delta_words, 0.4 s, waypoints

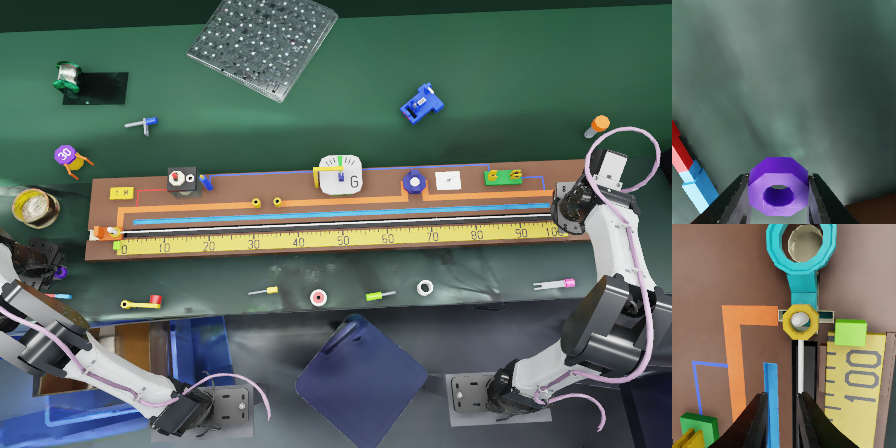R 487 995 314, 19 95 27, 3 27 -96, 14. L -613 1050 186, 2 100 0, 31 -1 95, 25. Camera 1084, 0 96 27, 100 0 0

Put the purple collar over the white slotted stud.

R tipaway 0 close 1 L right 1 up 10 near 1 cw 1 close 25
